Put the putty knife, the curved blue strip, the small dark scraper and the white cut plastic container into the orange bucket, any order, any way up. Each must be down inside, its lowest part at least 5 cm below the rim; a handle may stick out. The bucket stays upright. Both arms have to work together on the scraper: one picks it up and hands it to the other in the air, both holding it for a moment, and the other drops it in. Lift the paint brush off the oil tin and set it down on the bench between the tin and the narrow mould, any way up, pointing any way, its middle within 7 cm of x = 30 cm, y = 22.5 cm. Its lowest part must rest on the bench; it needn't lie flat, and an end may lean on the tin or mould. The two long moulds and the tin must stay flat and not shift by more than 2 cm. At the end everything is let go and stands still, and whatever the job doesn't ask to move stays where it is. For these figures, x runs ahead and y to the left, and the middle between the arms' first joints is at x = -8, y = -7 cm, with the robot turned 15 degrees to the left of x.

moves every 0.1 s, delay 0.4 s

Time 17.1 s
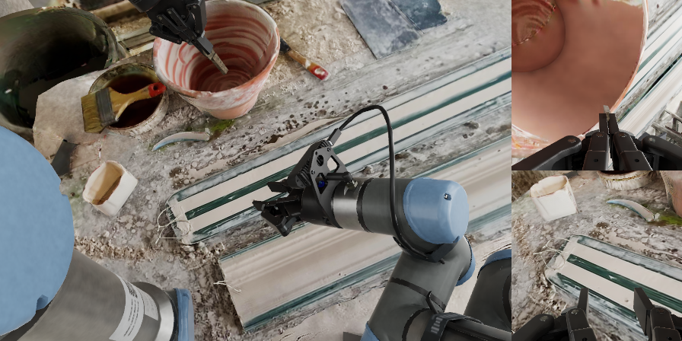C567 R492658302430566529554522581042 L470632363553582478582444488002

L508562518493491514498
L511573519493488517498
L512576518494488517498
L513572514495488516498
L511559510497490513498
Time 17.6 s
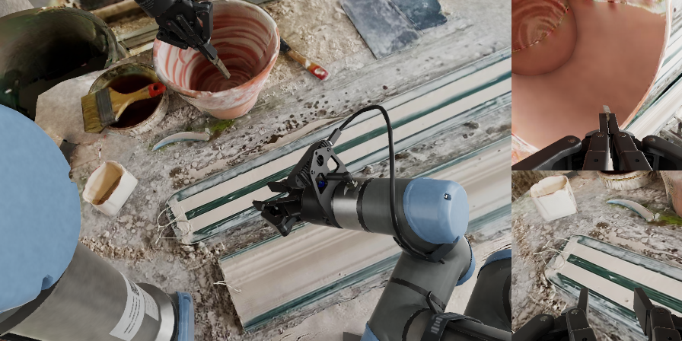C567 R492658302430566529554522581042 L471641367548585477586450494002

L508539505498493509498
L504517502499496504498
L501505500
L501500500
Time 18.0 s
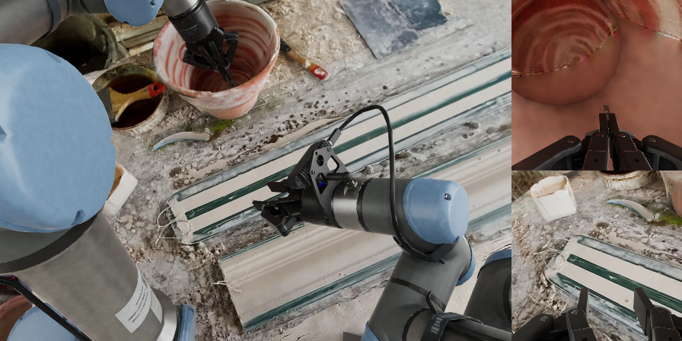C567 R492658302430566529554522581042 L475667373533592477594469510002

hold
hold
L500499500500500500540
L500497500500500500540
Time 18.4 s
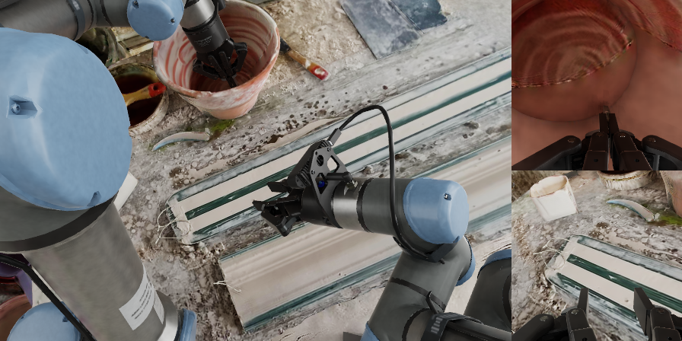C567 R492658302430566529554522581042 L477675374529593478595474515002

L500497500500500500540
L500498500501500500537
L500498500501500500525
L500499500501500500512
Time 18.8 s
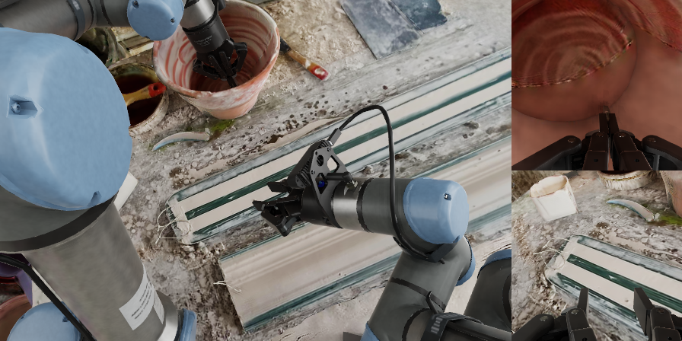C567 R492658302430566529554522581042 L477674374529593478595474515009

hold
hold
hold
L495490503501496499500
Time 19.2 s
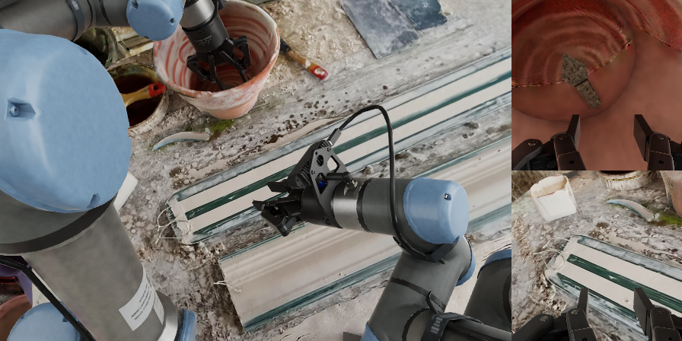C567 R492658302430566529554522581042 L477674374529593478595474515052

L482464510503484497500
L464432516506469493500
L450409516508459489500
L446403512508457487500
L452415505507462488500
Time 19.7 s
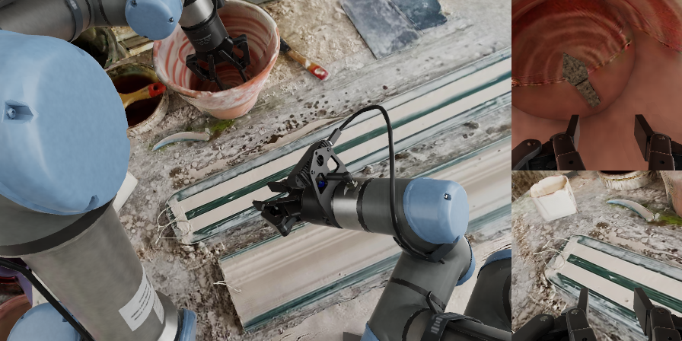C567 R492658302430566529554522581042 L476672375530593480595473518052

L468443501505474492500
L485474499502488496500
L497494500
hold
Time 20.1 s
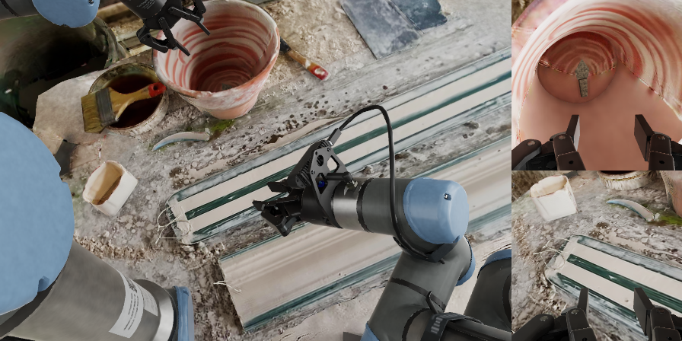C567 R492658302430566529554522581042 L459641380545589507572459556052

hold
hold
L489508497498495499500
L465524487491482496500
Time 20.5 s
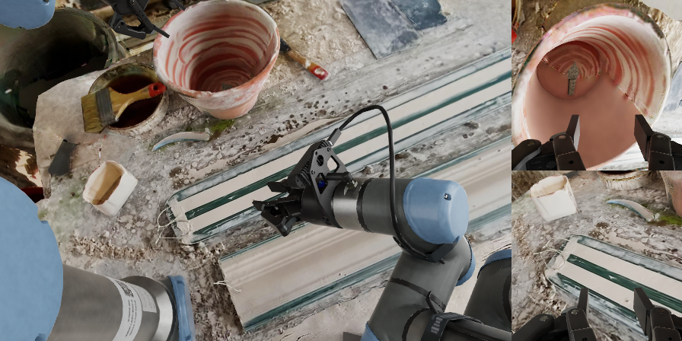C567 R492658302430566529554522581042 L453630380548586517560454565052

L438543472483466492500
L426553460479456488500
L435551457480457488500
L457536467486469491500
L481517483493485496500
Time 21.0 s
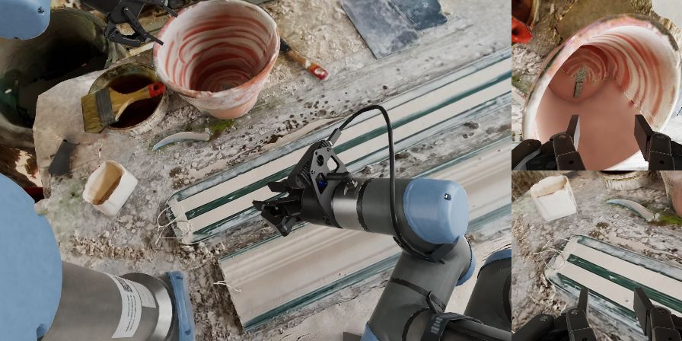C567 R492658302430566529554522581042 L446635377548586518549457575052

L495504495498496499500
hold
hold
hold
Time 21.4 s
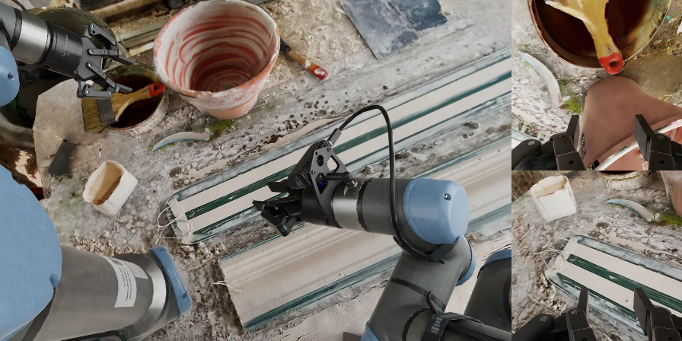C567 R492658302430566529554522581042 L425651364550584522504473596052

hold
L515520496495500499500
L549563481485500498500
L579602460475500499500
L560576466481500500500
L540551471487500501500
L514518488495499500500
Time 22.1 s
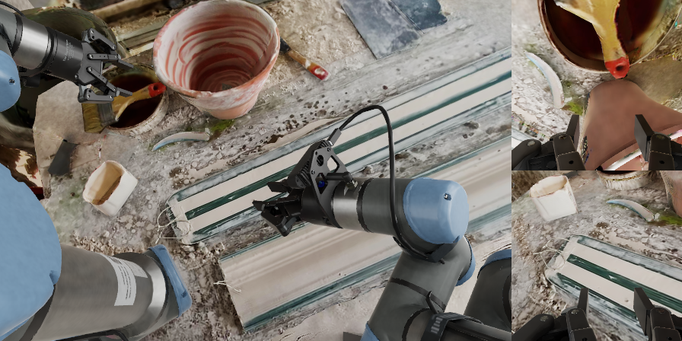C567 R492658302430566529554522581042 L427656363550584519502477597052

L512515489496500500500
hold
hold
hold
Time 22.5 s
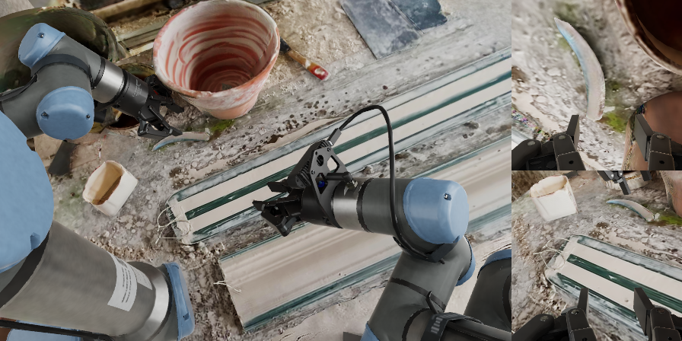C567 R492658302430566529554522581042 L447681352550586501501498600052

L498506499500497502500
L497512499500494504500
L496516498500492505500
L497515498499492504500
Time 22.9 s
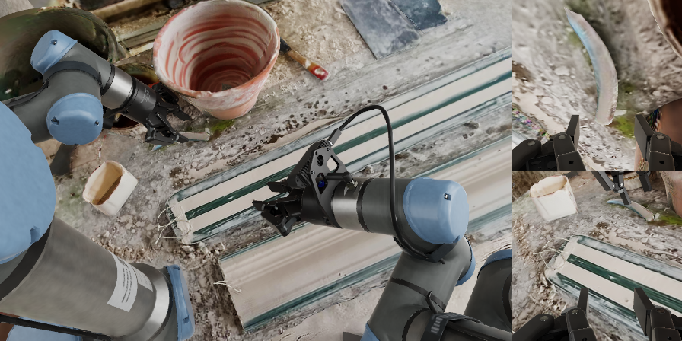C567 R492658302430566529554522581042 L448683351550586499501500600052

L497514498499493503500
L498509499499495502500
L500507499
L502506499
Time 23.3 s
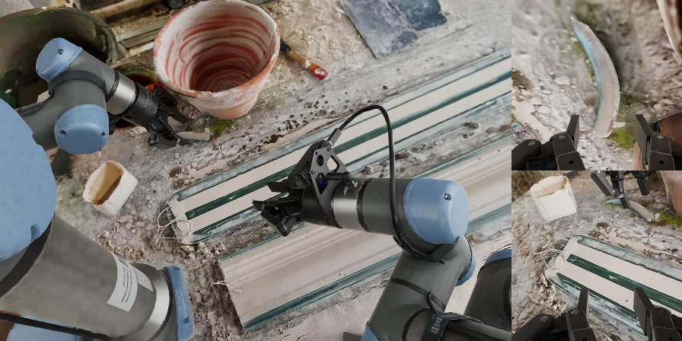C567 R492658302430566529554522581042 L447686350547588502496500600052

L503506499500500500460
L502504500500500500460
L501502500500500500460
L501501499500500500464
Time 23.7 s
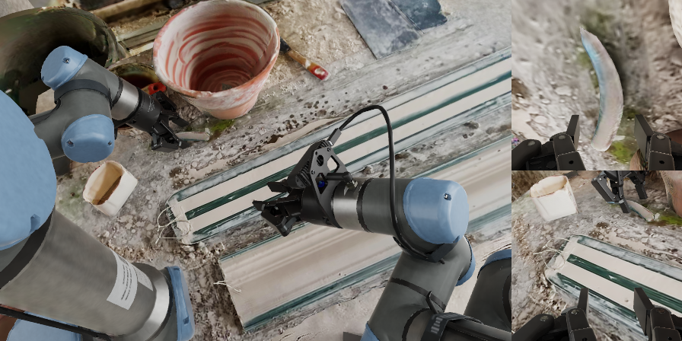C567 R492658302430566529554522581042 L447690350544590505489500599052

L501501499500500500469
L500501499500500500469
L500495499500500500469
L500489499
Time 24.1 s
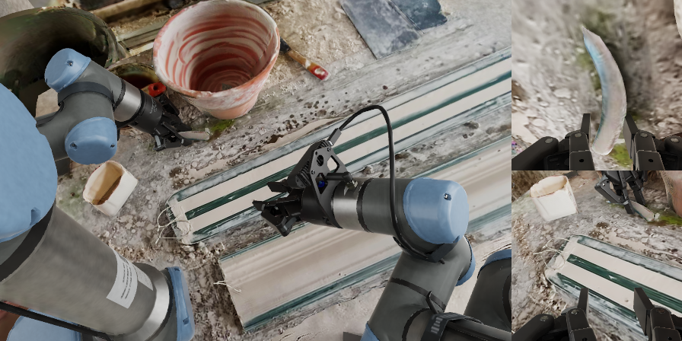C567 R492658302430566529554522581042 L447691350544590505489500599032

L500483500
L500483501
L500483501
L500487500
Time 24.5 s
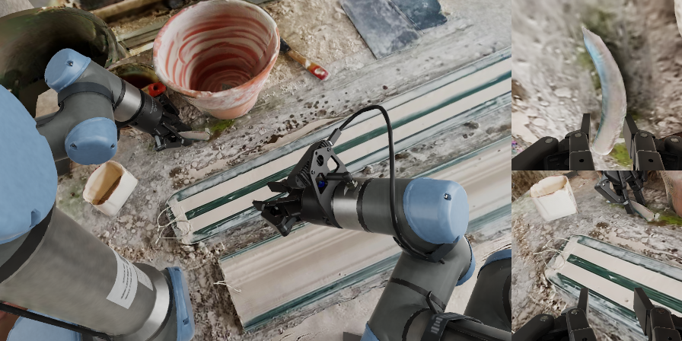C567 R492658302430566529554522581042 L447691350544590505489500599032

L500493501
L500498500
hold
hold
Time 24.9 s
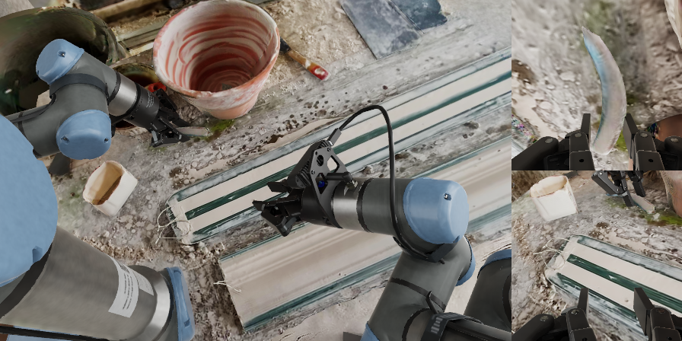C567 R492658302430566529554522581042 L447684350544590505489500599032

hold
L491489506501499503490
L469459520504496509490
L442418531509493517490
L427388529512489521490
L432385515511489521490
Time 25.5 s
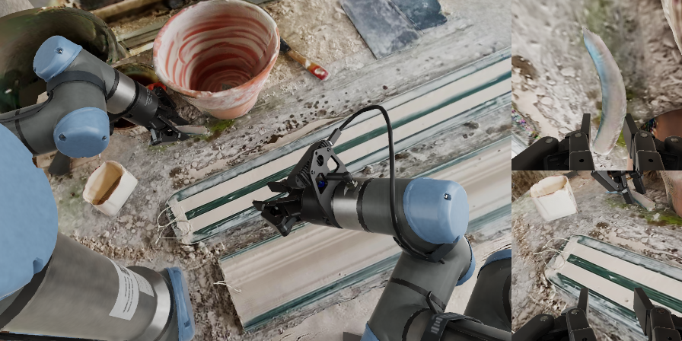C567 R492658302430566529554522581042 L447683350544590505489500599032

L452414504508491515490
L478457500504496507490
L494489499
hold
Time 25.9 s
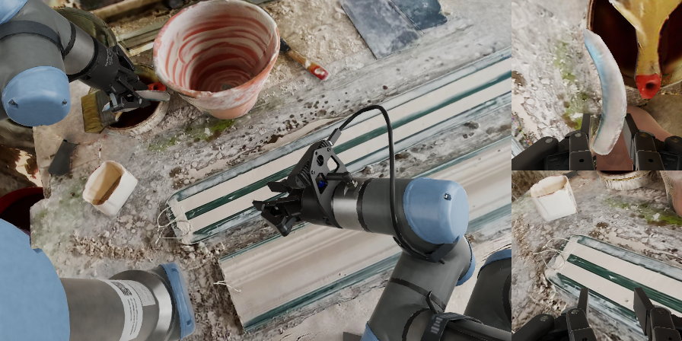C567 R492658302430566529554522581042 L428654359524595518481486597032

hold
hold
hold
L511499509500504500490
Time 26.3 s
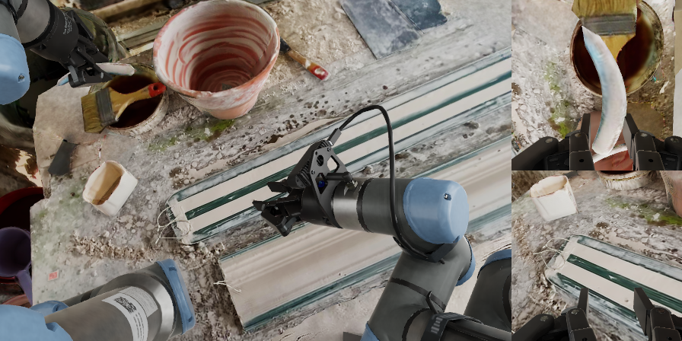C567 R492658302430566529554522581042 L419638360514596524477479595032

L542496530500513498490
L584494552500525495490
L617497560499532493490
L623503550499532494490
L595506531499523496490
L547504513499511498490
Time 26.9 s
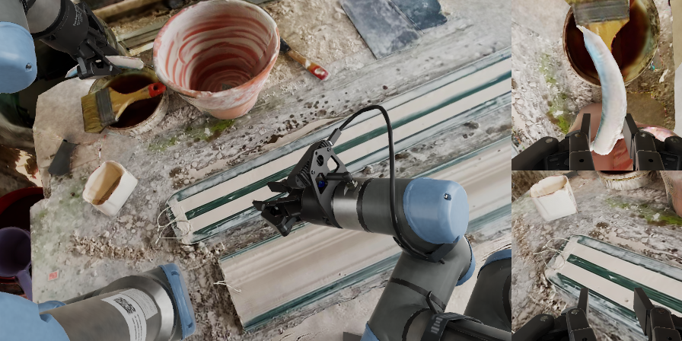C567 R492658302430566529554522581042 L428637366517596523486479597032

L513502503
hold
hold
hold
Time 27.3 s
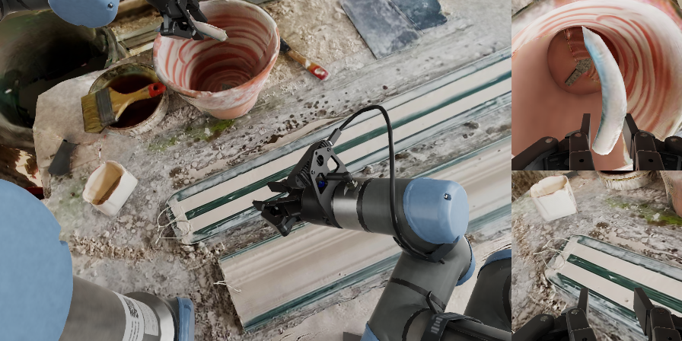C567 R492658302430566529554522581042 L466637381530594514518480596032

L504525501498503504490
L513579499492508513490
L521626491487514522490
L520618486487514521490
L510564489493508511490
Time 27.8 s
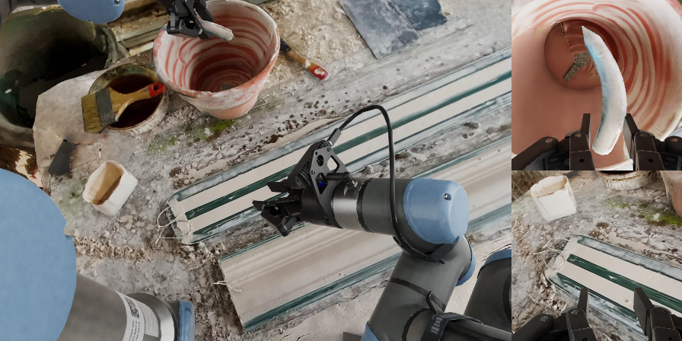C567 R492658302430566529554522581042 L467638382530595513519481596032

L503518496498502503490
hold
hold
hold
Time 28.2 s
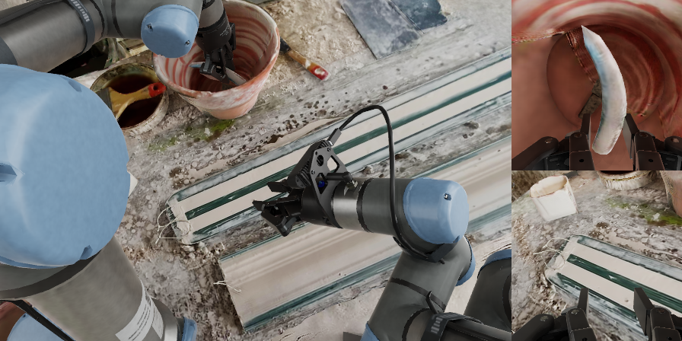C567 R492658302430566529554522581042 L473674379509600497535499594032

L500504500
L500508500
L500512500
L500513499
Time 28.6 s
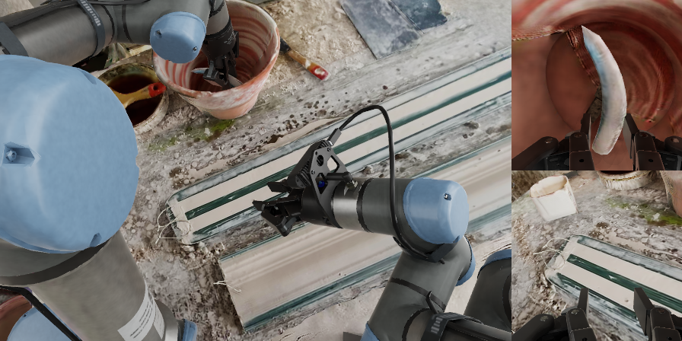C567 R492658302430566529554522581042 L473676378508600496536501593032

L500509499
L500505499500500500521
L500503500500500500521
L500503499500500500521
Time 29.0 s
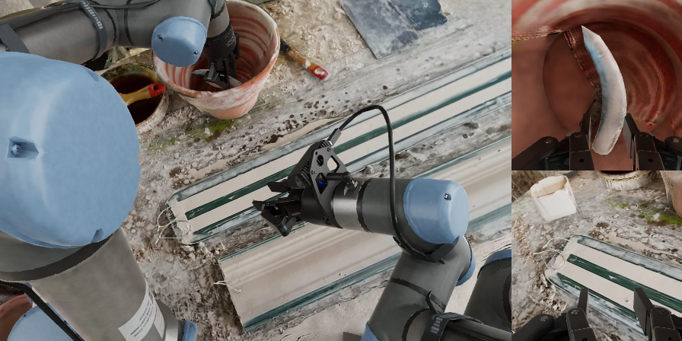C567 R492658302430566529554522581042 L473678379508600497536500593032

L500502499500500500516
L500496499499500500495
L500489500500500500492
L499483501500500500492
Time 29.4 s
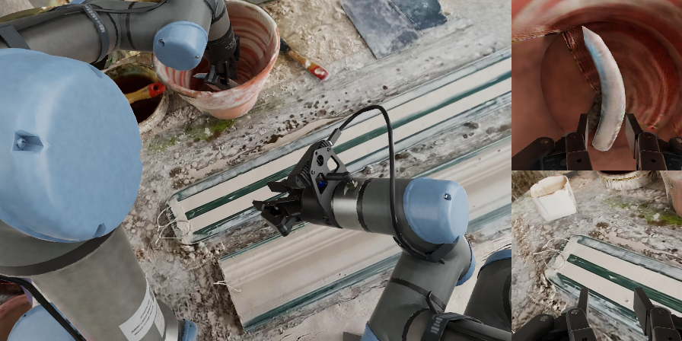C567 R492658302430566529554522581042 L473680379508600497536500593043

L499481501
L499482501
L499488501
L499494501
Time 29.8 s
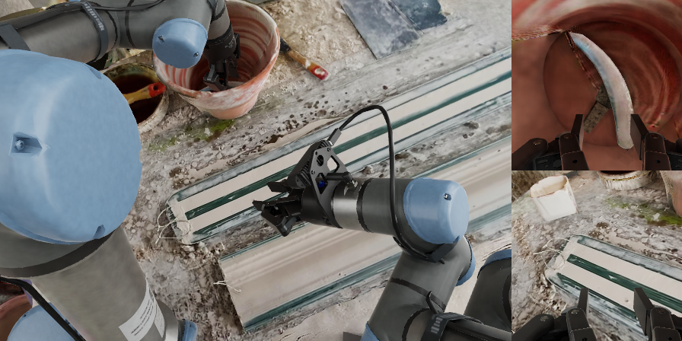C567 R492658302430566529554522581042 L473679378508600496536501593045

L500498501
hold
hold
hold
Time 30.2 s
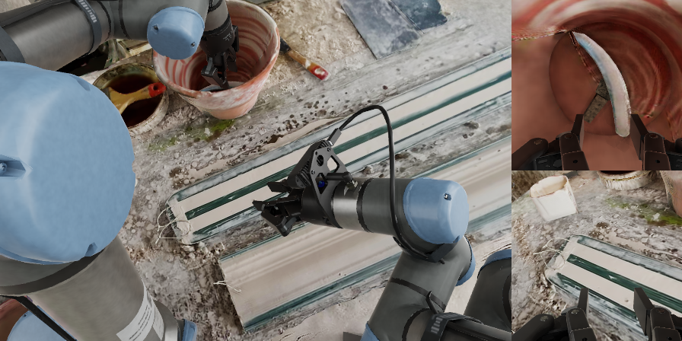C567 R492658302430566529554522581042 L473674378508600496536501593044

hold
L512475512503503499500
L540417531511509495500
L565361540518515492500
L550394525514511494500
L534425510509508496500
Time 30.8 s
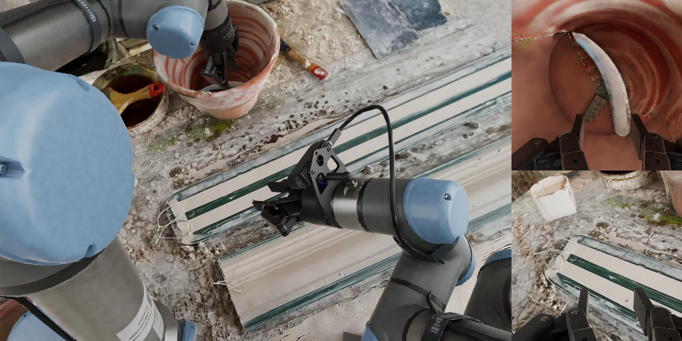C567 R492658302430566529554522581042 L474673379508600497536500593044

L513474501503503499500
L510478502502502499500
hold
hold
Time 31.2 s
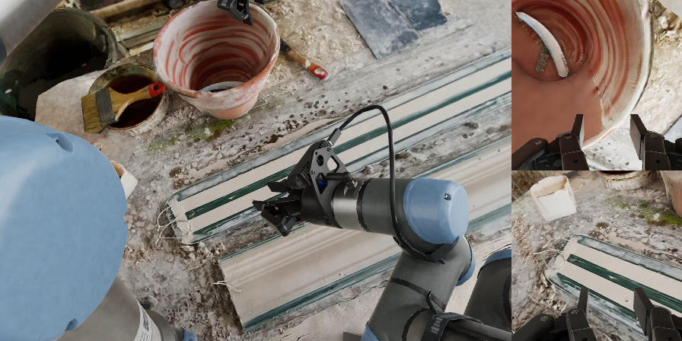C567 R492658302430566529554522581042 L490636389516598512547482586044

L501502500
L501502500
hold
hold
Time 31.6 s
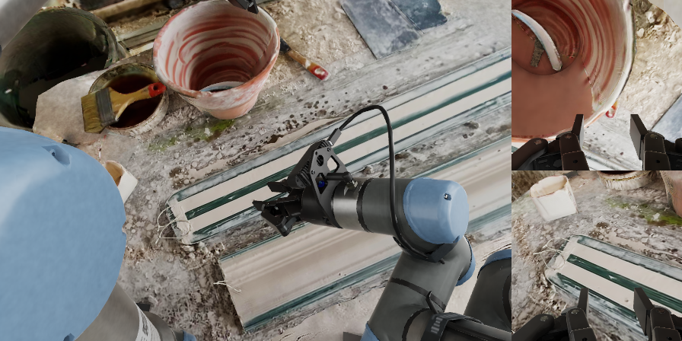C567 R492658302430566529554522581042 L493629390517598514549480585044

hold
hold
L509506504499502499500
L531521515497508498500
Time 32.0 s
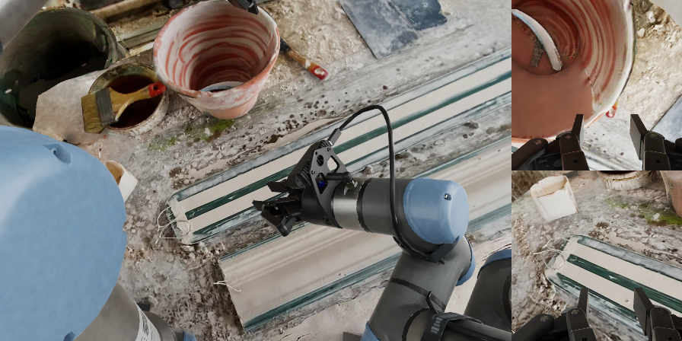C567 R492658302430566529554522581042 L493630390517598513549480585044

L561544526494515496500
L584565530492520495500
L591576525491520494500
L582573515492518494500
L556553507494512496500
L526526501497506498500
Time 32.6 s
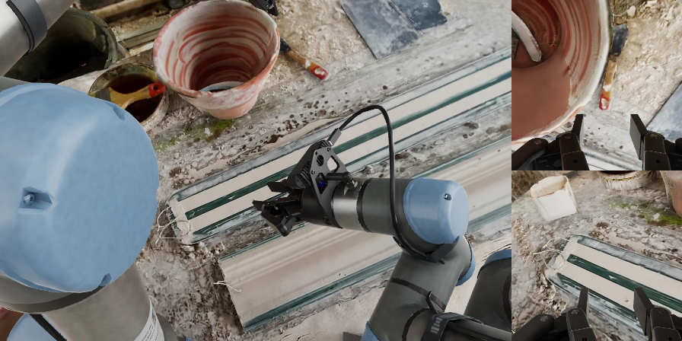C567 R492658302430566529554522581042 L507639396521597507558482580044

L506506500
hold
hold
hold
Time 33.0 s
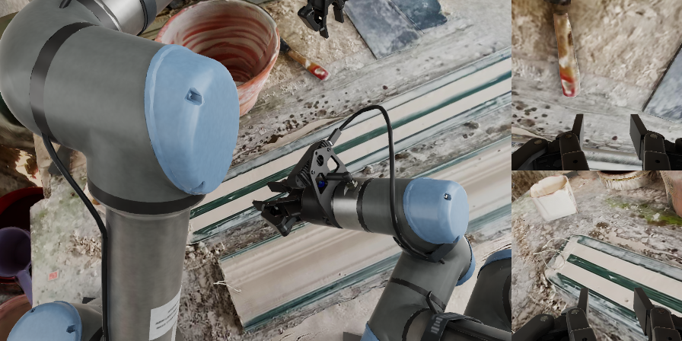C567 R492658302430566529554522581042 L534662401527596493572485568044

L480520505495500502500
L445556512485499504500
L430570514480498504500
L454546508487499502500
L486514502496500500500
hold
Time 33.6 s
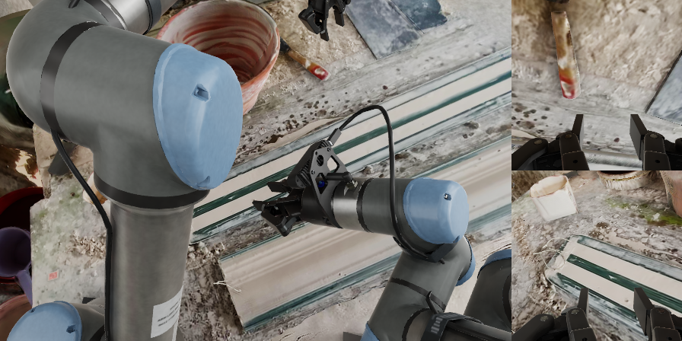C567 R492658302430566529554522581042 L531667402526596489572488568044

hold
hold
L502505498
L504510496500499500500
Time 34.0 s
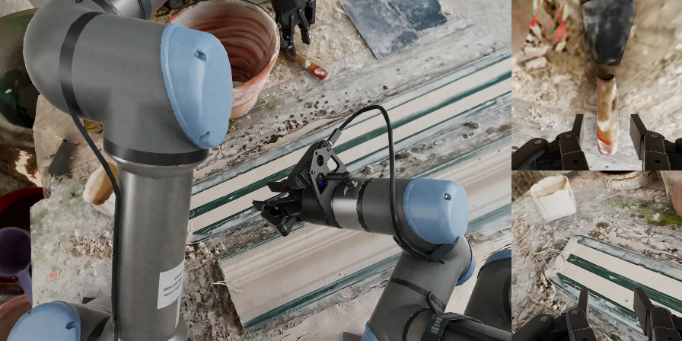C567 R492658302430566529554522581042 L516682404524594475572500570044

L507514495500498500500
L507515494
L507515495500498500500
L506513495
L505511496
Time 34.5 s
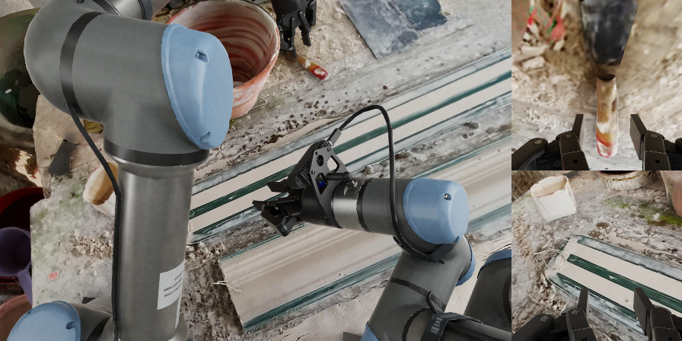C567 R492658302430566529554522581042 L517684404524594476571500570044

L503509497
L502508497
L502506498499500500460
L502505498499500500460
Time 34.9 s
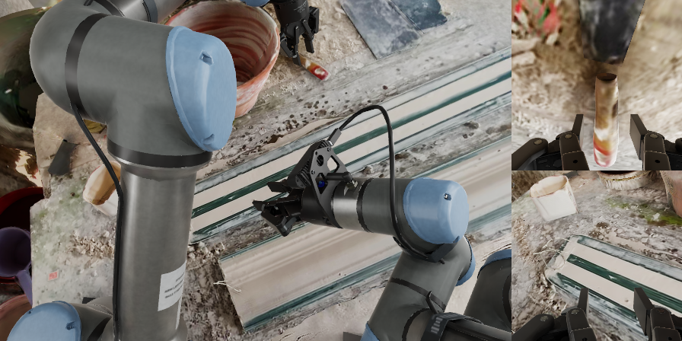C567 R492658302430566529554522581042 L519688402525594476570500572044

L501503499499500500460
L501501500500500500471
L500501500500500500476
L500501500500500500476
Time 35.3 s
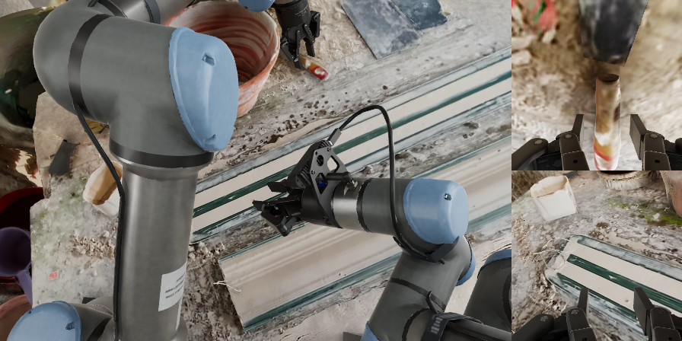C567 R492658302430566529554522581042 L520690401525594476570500572037

L500495500500500500476
L500489500
L500483500
L501480501
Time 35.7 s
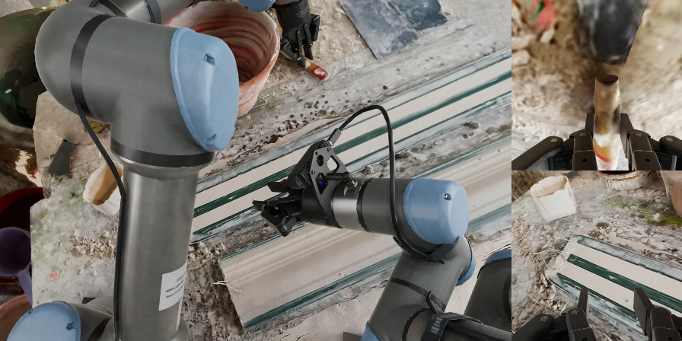C567 R492658302430566529554522581042 L520691401525594476570500572025

L501480501
L501484501
L500490501
L500495500
L500497500
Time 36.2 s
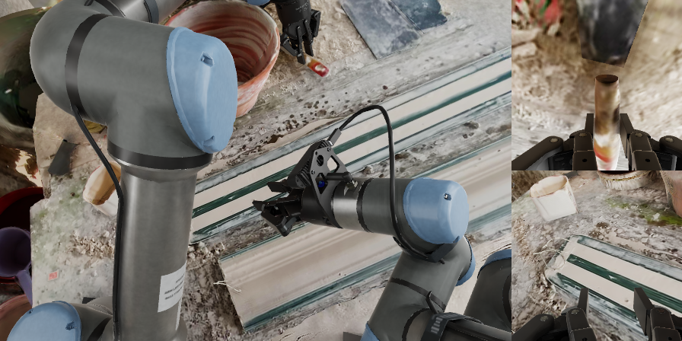C567 R492658302430566529554522581042 L520686401525594475570500572025

L500497500
L500498501
L500498501
L500498501
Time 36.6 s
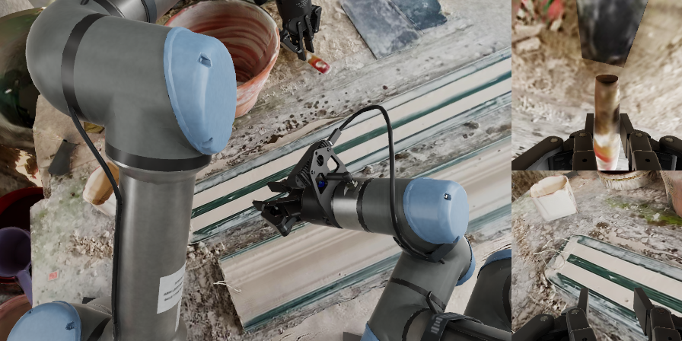C567 R492658302430566529554522581042 L520683401525594475570500572025

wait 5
L508476506508503501490
L524431515523510501490
L531410517529513501490
L521439509519509500490
L506482501506502500490
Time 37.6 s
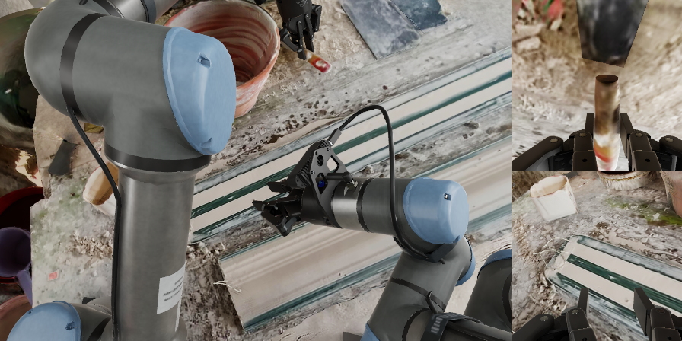C567 R492658302430566529554522581042 L520682402525594476570500572025

hold
hold
hold
hold
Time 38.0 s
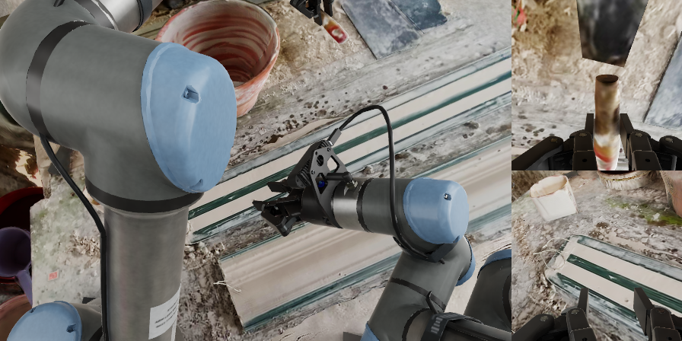C567 R492658302430566529554522581042 L528659406523597499578483561025

L488493500501498502490
L460471499504490505490
L423444494507481509490
L395426485510473511490
L388424475512471512490
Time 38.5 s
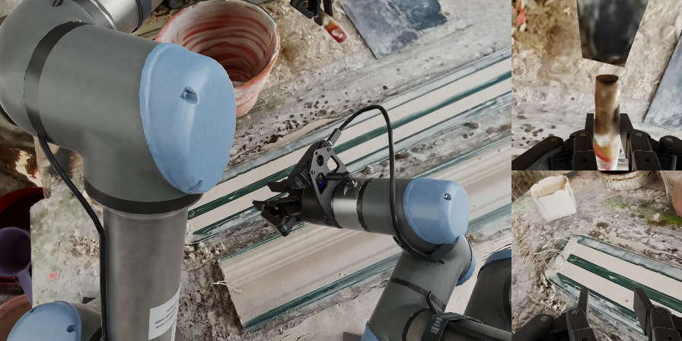C567 R492658302430566529554522581042 L528659406523597499577482561025

L401437471511473510490
L433459476508481507490
L468482488503491503490
L492496497
